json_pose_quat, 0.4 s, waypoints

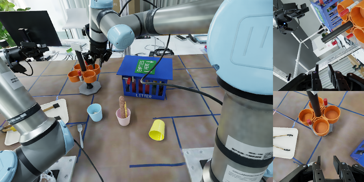R 459 148 277, 23 28 -93, 49 -86 -14, 34. L 586 434 326, 37 -93 3, 52 18 -84, 22. Camera -144 -25 651, 73 -3 -68, -6 -100 -2
{"right": {"position": [0.459, 0.148, 0.277], "rotation": [0.109, -0.954, -0.238, -0.146], "gripper": 0.034}, "left": {"position": [0.586, 0.434, 0.326], "rotation": [0.329, 0.070, 0.692, -0.638], "gripper": 0.022}}

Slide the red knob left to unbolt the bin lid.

{"right": {"position": [0.456, 0.032, 0.206], "rotation": [0.013, -0.988, 0.019, -0.155]}, "left": {"position": [0.585, 0.434, 0.327], "rotation": [0.331, 0.070, 0.692, -0.638]}}
